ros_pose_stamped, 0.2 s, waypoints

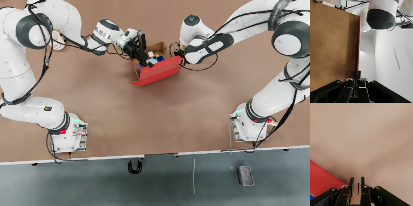R 334 -176 76, -5 -1 -100, -54 -84 3, 18. L 218 22 278, -76 -64 12, 13 4 99, 4. Camera -255 16 1139, 31 0 -95, -6 -100 -1
right_pose: {position: {x: 0.3338, y: -0.1757, z: 0.0763}, orientation: {x: 0.960, y: -0.280, z: -0.020, w: 0.011}}
right_gripper: {position: 0.0181}
left_pose: {position: {x: 0.2176, y: 0.0221, z: 0.2780}, orientation: {x: 0.608, y: -0.263, z: -0.335, w: 0.671}}
left_gripper: {position: 0.0036}

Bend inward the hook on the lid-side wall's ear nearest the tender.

right_pose: {position: {x: 0.3334, y: -0.1765, z: 0.0786}, orientation: {x: 0.960, y: -0.280, z: -0.018, w: 0.011}}
right_gripper: {position: 0.0187}
left_pose: {position: {x: 0.2195, y: 0.0218, z: 0.2730}, orientation: {x: 0.609, y: -0.264, z: -0.327, w: 0.672}}
left_gripper: {position: 0.0000}
